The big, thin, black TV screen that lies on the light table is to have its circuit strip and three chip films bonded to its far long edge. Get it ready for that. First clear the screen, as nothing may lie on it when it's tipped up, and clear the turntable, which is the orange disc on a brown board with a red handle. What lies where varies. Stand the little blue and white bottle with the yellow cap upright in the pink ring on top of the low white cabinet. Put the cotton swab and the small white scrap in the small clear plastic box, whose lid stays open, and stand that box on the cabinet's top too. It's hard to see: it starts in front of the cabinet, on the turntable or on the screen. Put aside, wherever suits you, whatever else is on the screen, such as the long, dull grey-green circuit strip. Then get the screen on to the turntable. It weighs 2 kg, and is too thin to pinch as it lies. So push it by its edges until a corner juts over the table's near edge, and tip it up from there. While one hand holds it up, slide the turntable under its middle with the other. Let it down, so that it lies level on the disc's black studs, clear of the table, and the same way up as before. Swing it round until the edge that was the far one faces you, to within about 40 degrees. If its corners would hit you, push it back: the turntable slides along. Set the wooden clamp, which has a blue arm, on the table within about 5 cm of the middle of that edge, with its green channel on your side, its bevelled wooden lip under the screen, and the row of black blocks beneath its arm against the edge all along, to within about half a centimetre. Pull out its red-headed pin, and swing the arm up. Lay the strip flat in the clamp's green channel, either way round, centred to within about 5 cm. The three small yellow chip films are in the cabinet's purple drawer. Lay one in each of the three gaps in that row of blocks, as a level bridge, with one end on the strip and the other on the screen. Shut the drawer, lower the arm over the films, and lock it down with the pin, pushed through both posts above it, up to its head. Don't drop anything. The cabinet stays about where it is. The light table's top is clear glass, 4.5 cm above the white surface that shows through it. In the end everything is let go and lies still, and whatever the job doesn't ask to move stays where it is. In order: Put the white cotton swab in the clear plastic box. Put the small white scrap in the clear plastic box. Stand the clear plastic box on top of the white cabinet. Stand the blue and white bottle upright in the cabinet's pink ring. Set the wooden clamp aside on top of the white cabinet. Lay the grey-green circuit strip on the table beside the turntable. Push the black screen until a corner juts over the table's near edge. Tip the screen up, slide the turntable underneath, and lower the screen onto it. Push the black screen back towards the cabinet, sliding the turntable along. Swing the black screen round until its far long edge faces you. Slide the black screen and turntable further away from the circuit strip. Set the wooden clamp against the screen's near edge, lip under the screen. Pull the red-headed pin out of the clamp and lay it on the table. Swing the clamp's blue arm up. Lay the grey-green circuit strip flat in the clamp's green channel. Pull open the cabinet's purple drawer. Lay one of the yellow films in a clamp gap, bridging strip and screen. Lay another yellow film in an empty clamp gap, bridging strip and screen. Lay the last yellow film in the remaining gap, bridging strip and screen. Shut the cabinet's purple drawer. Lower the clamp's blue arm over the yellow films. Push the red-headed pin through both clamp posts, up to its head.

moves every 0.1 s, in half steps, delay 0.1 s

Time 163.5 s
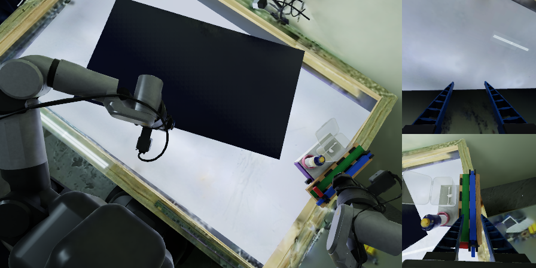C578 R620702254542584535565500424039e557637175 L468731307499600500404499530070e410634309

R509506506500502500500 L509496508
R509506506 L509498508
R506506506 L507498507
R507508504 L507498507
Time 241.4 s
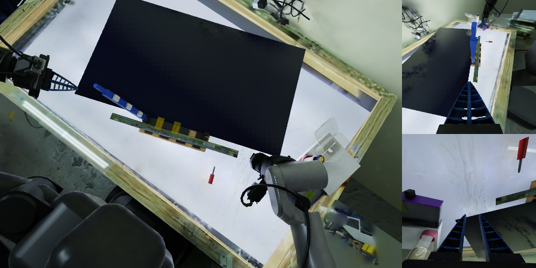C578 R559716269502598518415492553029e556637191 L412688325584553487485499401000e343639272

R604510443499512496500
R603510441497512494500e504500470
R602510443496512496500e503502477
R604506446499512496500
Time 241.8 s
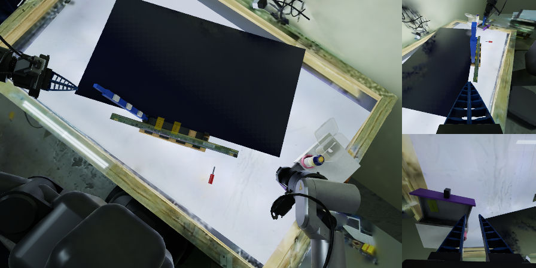C578 R580718258506599516419496559029e557638184 L412688325584553487485499401000e343639272

R597508447499510496500
R592510447497510497500
R566506461499508499500
R548506471499508499500
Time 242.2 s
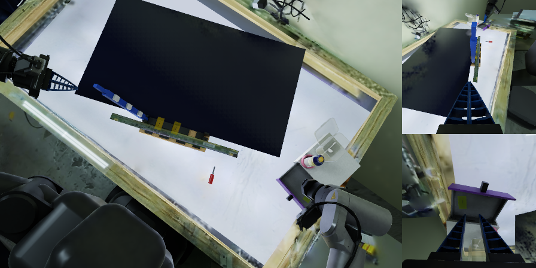C578 R600719248510598514423499563029e558640182 L412688325584553487485499401000e343639272

R521504487
R506502494
hold
hold
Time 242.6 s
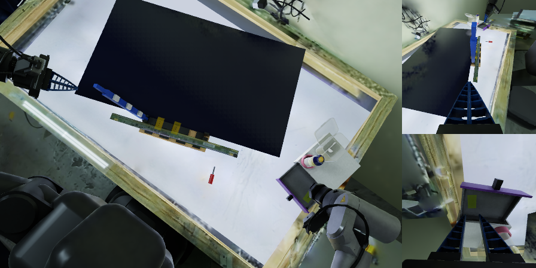C578 R604720245511598513425500566029e558641183 L412688325584553487485499401000e343639272

R499512501
R501524504
R501534504500498500500
R501538504
R499534501
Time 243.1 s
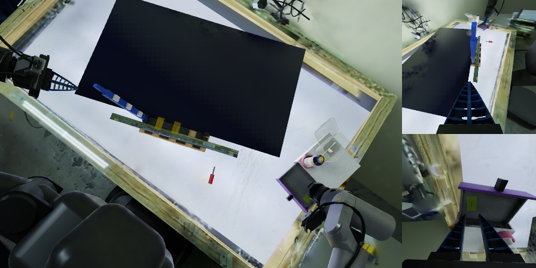C578 R604725246511598514424500565029e558643184 L412688325584553487485499401000e343639272

R500528500
R500520500
R500514500
R500506500
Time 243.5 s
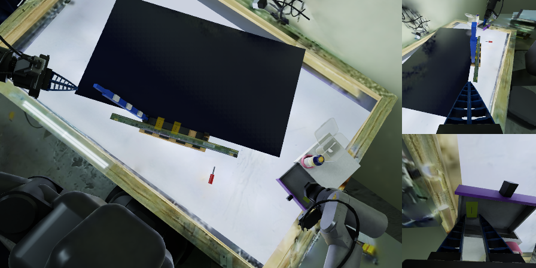C578 R604730246511598513424500565029e559645184 L412688325584553487485499401000e343639272

hold
R499502499500500500471
R499502499500500500471
R497502500499498501478
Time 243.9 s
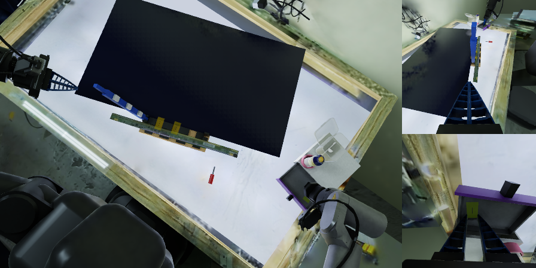C578 R605730246511598514424500565022e559645184 L412688325584553487485499401000e343639272

R497502500499498501478
R497502500500500500478
hold
hold
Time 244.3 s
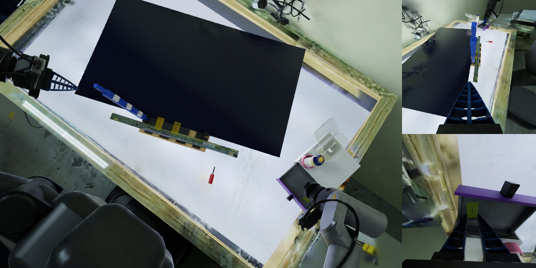C578 R605730247511598514424500565022e559645185 L412688325584553487485499401000e343639272

hold
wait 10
R497476497
R496450496
R487424510
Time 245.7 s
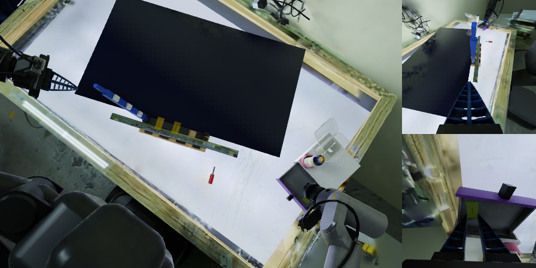C578 R604728245511599512424500565022e558644184 L412688325584553487485499401000e343639272

R473414521501496499490
R442440544500490494490
R418470560500488492490
R400486567499484493490
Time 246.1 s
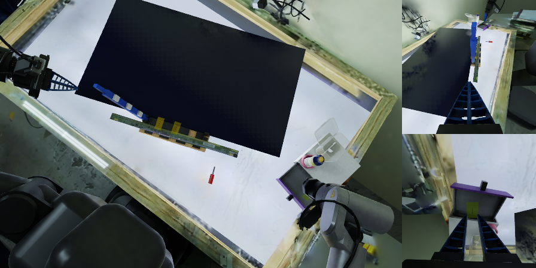C578 R595716251513598512422502563022e557638184 L412688325584553487485499401000e343639272

R401490566497486494490
R400490567497486494490
R401490566499484493490
R401490568499484493490
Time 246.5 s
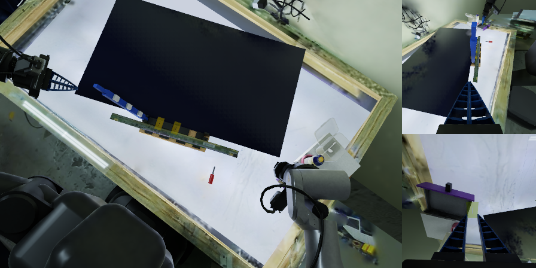C578 R575715263515598511417507556022e555635191 L412688325584553487485499401000e343639272

R401490568497484494490
R400488567499484493490
R400488567499486493490
R399488568499486493490
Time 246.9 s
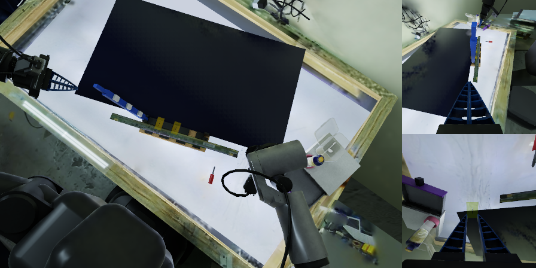C578 R555714276519598511413512548022e550633204 L412688325584553487485499401000e343639272

R400488570499486493490
R401488568499486493490
R400490567497486494490
R400492564497486494490
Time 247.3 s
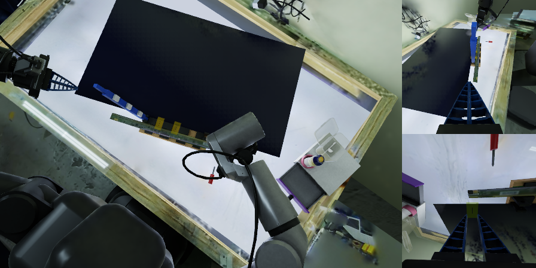C578 R535712289522597510409517539022e539632220 L412688325584553487485499401000e343639272

R398494563499488493490
R396504549500492494490e418496560
R390514537500494497490e420498550
R408526525
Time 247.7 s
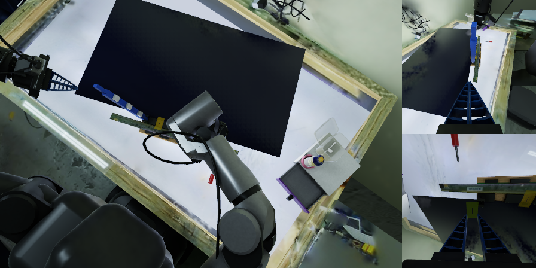C578 R514713300525596510408520532022e525632234 L412688325584553487485499401000e343639272

R418536515
R455540506
R483542503
R501526501
